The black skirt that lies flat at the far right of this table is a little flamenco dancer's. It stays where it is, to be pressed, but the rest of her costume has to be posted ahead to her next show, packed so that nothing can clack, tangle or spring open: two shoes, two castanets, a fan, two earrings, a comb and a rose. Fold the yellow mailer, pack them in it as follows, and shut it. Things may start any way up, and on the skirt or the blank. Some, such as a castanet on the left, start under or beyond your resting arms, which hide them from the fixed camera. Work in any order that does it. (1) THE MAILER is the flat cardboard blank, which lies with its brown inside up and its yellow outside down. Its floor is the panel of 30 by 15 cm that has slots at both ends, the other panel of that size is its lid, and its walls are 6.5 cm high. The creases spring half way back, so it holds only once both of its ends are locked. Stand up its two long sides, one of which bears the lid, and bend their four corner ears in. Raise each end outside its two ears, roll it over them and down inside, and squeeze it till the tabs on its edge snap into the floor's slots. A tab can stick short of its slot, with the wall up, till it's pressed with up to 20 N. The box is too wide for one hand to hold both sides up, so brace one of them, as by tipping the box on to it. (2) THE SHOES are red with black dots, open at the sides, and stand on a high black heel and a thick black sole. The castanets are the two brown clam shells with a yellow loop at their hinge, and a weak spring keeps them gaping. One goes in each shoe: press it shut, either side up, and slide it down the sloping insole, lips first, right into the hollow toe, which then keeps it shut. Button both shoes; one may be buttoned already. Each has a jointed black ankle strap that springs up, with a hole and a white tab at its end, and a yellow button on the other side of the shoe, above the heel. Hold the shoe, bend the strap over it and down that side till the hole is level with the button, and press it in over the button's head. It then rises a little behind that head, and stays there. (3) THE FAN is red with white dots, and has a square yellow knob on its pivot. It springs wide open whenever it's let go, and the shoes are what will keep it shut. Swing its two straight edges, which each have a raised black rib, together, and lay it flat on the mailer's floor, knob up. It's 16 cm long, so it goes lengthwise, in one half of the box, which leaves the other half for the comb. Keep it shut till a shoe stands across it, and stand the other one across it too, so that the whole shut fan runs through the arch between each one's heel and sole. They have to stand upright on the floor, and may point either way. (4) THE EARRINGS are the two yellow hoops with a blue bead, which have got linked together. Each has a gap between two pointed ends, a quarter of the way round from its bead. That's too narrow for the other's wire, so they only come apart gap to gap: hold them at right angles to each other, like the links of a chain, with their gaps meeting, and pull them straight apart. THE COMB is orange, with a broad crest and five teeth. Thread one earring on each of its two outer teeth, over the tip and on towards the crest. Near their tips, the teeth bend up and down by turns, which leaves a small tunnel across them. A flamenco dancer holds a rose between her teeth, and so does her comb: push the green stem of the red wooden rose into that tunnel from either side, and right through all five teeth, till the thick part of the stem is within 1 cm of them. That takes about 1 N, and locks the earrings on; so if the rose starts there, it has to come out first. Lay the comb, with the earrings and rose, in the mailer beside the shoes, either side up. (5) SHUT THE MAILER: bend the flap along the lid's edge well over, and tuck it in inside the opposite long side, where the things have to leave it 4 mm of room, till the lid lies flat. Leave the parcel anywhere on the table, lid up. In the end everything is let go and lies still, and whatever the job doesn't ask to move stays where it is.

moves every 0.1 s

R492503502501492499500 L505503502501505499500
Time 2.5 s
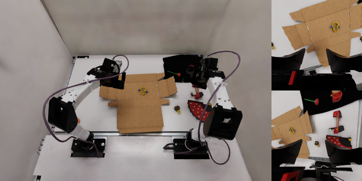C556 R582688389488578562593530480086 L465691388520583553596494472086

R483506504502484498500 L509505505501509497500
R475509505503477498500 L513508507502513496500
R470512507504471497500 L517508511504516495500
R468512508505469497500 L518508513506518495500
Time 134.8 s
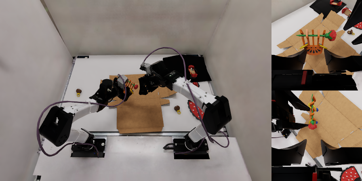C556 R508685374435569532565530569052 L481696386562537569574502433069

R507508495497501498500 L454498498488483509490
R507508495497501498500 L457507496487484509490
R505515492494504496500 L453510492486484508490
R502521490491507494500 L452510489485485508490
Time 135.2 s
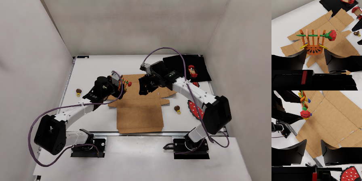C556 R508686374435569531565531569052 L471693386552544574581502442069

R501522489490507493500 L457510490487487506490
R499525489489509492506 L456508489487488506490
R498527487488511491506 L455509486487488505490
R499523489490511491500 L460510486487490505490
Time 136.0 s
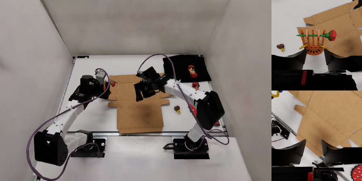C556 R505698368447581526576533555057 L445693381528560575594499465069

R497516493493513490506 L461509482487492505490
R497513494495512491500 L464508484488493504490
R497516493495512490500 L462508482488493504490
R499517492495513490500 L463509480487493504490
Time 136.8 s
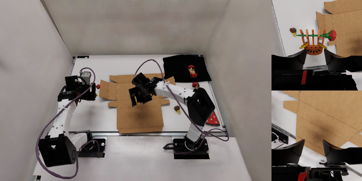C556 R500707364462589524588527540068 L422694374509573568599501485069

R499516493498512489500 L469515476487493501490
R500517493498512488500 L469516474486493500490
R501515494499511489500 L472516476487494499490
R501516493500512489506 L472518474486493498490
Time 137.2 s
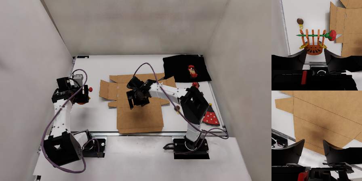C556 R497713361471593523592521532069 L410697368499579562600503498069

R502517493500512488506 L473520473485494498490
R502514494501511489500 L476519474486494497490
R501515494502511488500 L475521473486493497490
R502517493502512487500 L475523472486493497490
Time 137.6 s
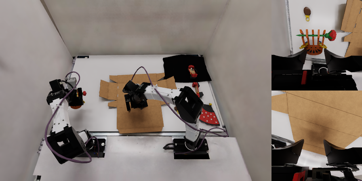C556 R495718358479595524596514526074 L401700362493584554600503509069

R503514495503511488500 L480521476487495497490
R502516494503512488506 L483528476492496501490
R503518493504512487506 L487534476497499506490
R496512494503510493505 L486543474501498510490
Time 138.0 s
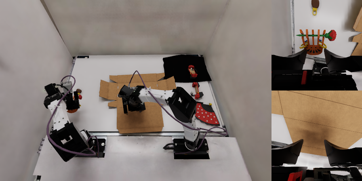C556 R492723355488596526598507519079 L395706356488586550599505515069

R491507495502507498500 L485546475503498512490
R495501499502505500500 L487533486502499510490
R497498503502504500500 L489528495497500504490
R499498503502503500500 L492526500491501497490
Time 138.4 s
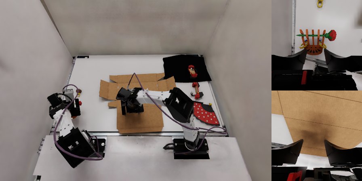C556 R490724354488596526598508517080 L392714352480583553598513517069

R500498502502503499500 L495532498487501492490
R501499502502503499500 L498532495486501491490
R502499501501503498500 L497524496489500493490
R502499501501503498500 L495510500494500497490
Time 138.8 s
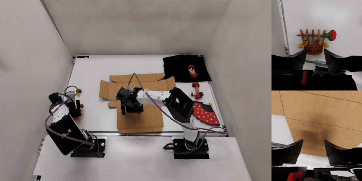C556 R490724355487596527598509516080 L392723352489590542599505515069

R503499501501503498500 L496509500494500497490
R503499501501503498500 L498511497493500497490
R503499501501503498500 L499514495492500495490
R503499501501502498500 L500516494492500495490
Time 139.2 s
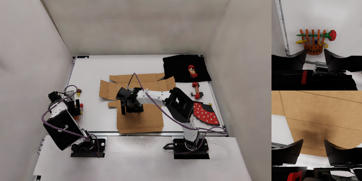C556 R490724355487596527598509516080 L391725353491592539599504515069

R503499501501502498500 L501515494492500495490
R503499501501502498500 L501513494492500495490
R503499501501502498500 L501510494494500496490
R503499501501502498500 L501507494495500497490
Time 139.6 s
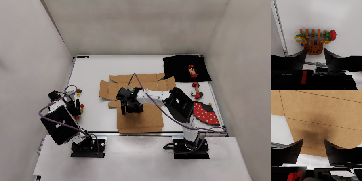C556 R490724355487596527598509516080 L391727353493593536599502515069

R503499501501502498500 L502506493496500498490
R503499501501502498500 L502506492496500498490
R504499501501502497500 L502506492496500498490
R504500500501501497500 L502506492496500498490
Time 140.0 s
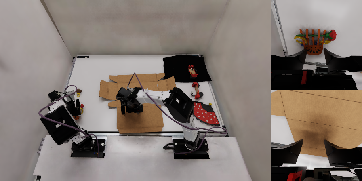C556 R489724355487595527598509515080 L391727353493593536599502515069

R504500500501501497500 L502506492496500498490
R505501500501501497500 L502506492496500498490
R506501500501501497500 L502506493496500498490
R506501500501501497500 L502506493496501498490
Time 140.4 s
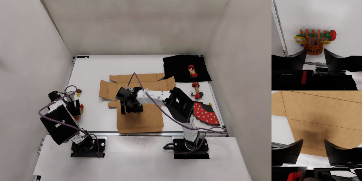C556 R489724355487595527598510515080 L390727353493593535599501515069

R506501500501501497500 L503504494496501498490
R505501500501501497500 L503503495497500498490
R505501500501501497500 L503503495497500498490
R506501500501501497500 L503503494497500498490
R505501500501501497500 L503503494497500498490
R505501500501501497500 L503503495497500498490
R505501500501501497500 L503503495497500498490
R506501500501501497500 L503503494497500498490
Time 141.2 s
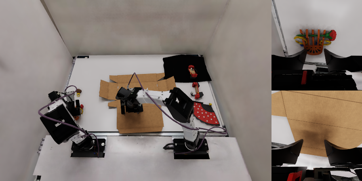C556 R489724355487595527598510515080 L390728353493594535599501515069

R506501500501501497500 L503503495497500498490
R505501499501500497500 L503503494497500498490
R504501499 L503503494497500498490
R504501499 L504503494497500498490
R504501499 L504503494497500498490
R504501499 L504503494497500498490
R504501499 L504503494497500498490
R503501499 L504503494497500498490
R503501499 L504503495497500498490
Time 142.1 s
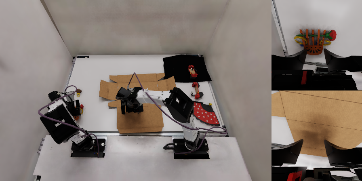C556 R490724355488595528599508514080 L390728353494594534599501515069

R503501499 L503503495497500498490
R503501499 L503503495
R502501499 L503503495
R502501499 L503503495
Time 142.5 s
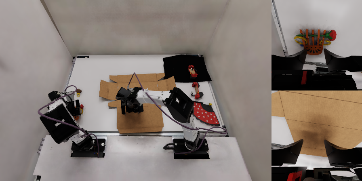C556 R490724355488595528599508514080 L390728353494594534599501515069

R502501499 L503503495
R502501499 L503503495
R502501499 L503503495
R502501499 L503503495
R502501499 L503503495
R502501499 L503503495
R502501499 L503503495
L502503495
L502503495
L503503495
L503503496
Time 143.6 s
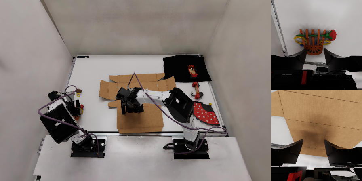C556 R490724355489595528599507514080 L390728353494594534599500515069

L503503496
L503503496
L503503496
L503503496
L503503496
L503503496
L503503496
L503503496
L503503497
L503502497
L502502497
L502502497
L502502497
L502502497
L502502497
L502502497
L502502497
L502502497
L502502498
L502502498
L502502497
L502502498
L502502498
L502502498
L502502498499500500518
L502502498499500500518
L502502498499500500517
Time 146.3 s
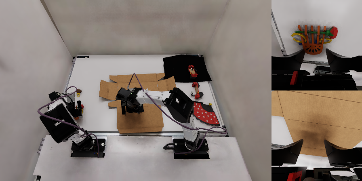C556 R491724355489595528599507514080 L392729350496596529599500515085

L499499504
L496495509505501502500
L495495510506501503500
L495495510506501503500
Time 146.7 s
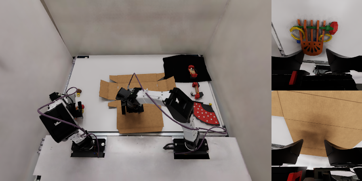C556 R491724355489595528599507514080 L392730349497596527599499515086

L495482510512501507500
L495468511518500513500
L494456512524500517500
L493450513526500519500
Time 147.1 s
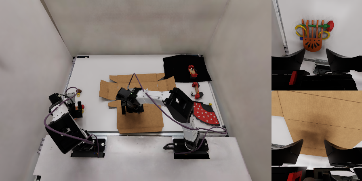C556 R491724355489595528599507514080 L392725348489592537599505515086

L496452513525501518500
L500456512523503516500
L508458518521508514500
L514457525520512513500
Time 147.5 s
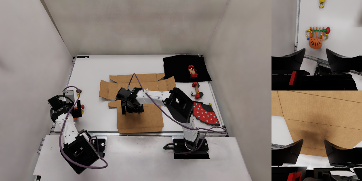C556 R491724355489595528599507514080 L392712349474579556597519517086

L520465535514518507500
L522472541508520502500
L521477547504522498500
L521476555503523496500
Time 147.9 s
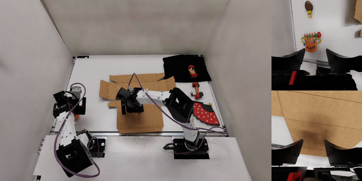C556 R491724355489595528599507514080 L400709358487579560598519496086

L514474547506518498500
L516474549507518498500
L518472552508519498500
L516474549508517498500
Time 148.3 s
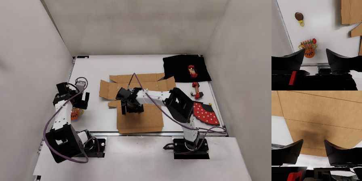C556 R491724355489595528599507514080 L404708366498582557597514482086

L520476551508518497500
L522477550509518497500
L520476547510516498500
L524476550510517497500
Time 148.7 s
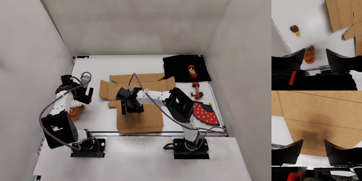C556 R491724355489595528599507514080 L410708376511584553593509465086

L527476550511518496500
L524475548511516497500
L529476548511517496500
L532477548511517496500
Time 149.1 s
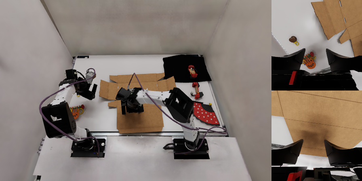C556 R491724355489595528599507514080 L416708386521584550587507452086

L530476545511516496500
L534477545511517495500
L536477544512517494500
L537477543512517494500
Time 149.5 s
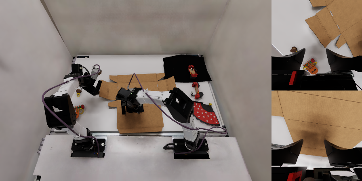C556 R491724355489595528599507514080 L424708394530583547580505440086

L543477543512518493500
L545476543512519492500
L545475543513519492500
L548475542513519492500
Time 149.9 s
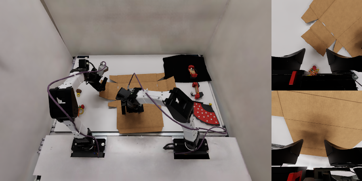C556 R491724355489595528599507514080 L434707402539581543571503430086

L549476539512519492500
L552476539512519491500
L553476538512519491500
L554476535512518490500
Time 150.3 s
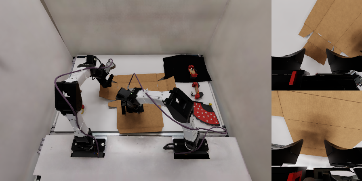C556 R491724355489595528599507514080 L447707411550578538558503418086

L555476534512518490500
L543476527511514491500
L543476528512514491500
L544476528512515490500
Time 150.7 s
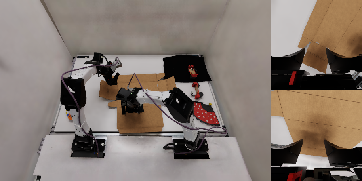C556 R491724355489595528599507514080 L458708417557575534547503412086

L551475533513516490500
L553483534512516490500
L552490532510515491500
L544492529509513492500
